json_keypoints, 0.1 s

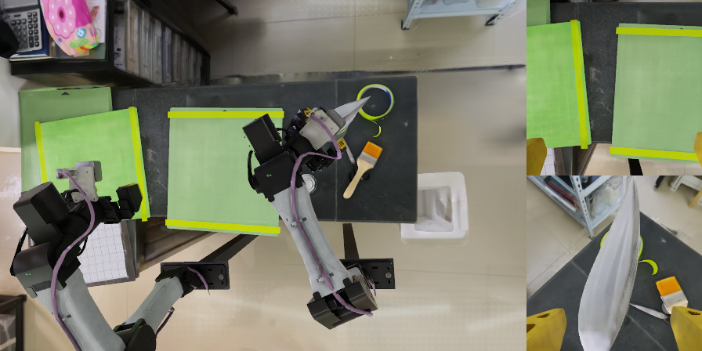R 375 -188 211, 44 -55 -71, -76 -64 2, 70. L 275 280 308, 46 0 -89, 0 -100 0, 94. Camera 289 -211 1055, -1 20 -98, -6 -98 -20
{"right": {"points": [322.4, -121.6, 296.5, 409.6, -158.8, 210.4, 341.1, -216.4, 212.5]}, "left": {"points": [220.3, 279.5, 414.4, 275.3, 222.5, 307.7, 275.2, 336.9, 307.8]}}

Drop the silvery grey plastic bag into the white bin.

{"right": {"points": [334.3, -131.0, 275.3, 423.1, -164.8, 189.5, 356.1, -224.4, 190.4]}}
